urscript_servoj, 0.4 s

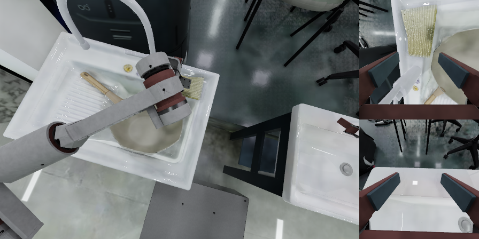R joints 110 -79 -88 -77 15 52 -6, 694 -385 216, 71 1 -70, 1 -100 -1, 78. L joints -111 -73 140 -97 -8 83 38, 653 279 247, 41 1 -91, -91 -2 -41, 77. Torso joints 644. Base. Camera 417 214 714, 23 3 -97, 26 -96 3
servoj([1.9164, -1.3770, -1.5351, -1.3418, 0.2591, 0.9068, -0.1056]) # right
rq_move(0) # right
servoj([-1.9306, -1.2771, 2.4415, -1.7005, -0.1314, 1.4431, 0.6707]) # left
rq_move(5) # left
set_torso([0.644])
set_base([0.000, 0.000, 0.0000])

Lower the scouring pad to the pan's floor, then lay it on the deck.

halt
